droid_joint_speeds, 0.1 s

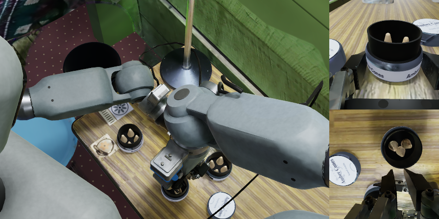R joints -124 -56 74 128 3 -1 -54, 282 -121 76, 0 0 -100, 14 99 0, 16. L joints 39 -70 17 -78 -16 -2 61, 360 -171 14, -16 -95 -27, -98 17 -1, 62. Camera 22 -237 960, 37 25 -89, 55 -83 0

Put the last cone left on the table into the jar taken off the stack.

[0.06, 0.20, -0.03, -0.29, 0.28, -0.10, -0.09, 0.84, 0.00, 0.00, 0.00, 0.00, 0.00, 0.00, 0.00, 0.46]
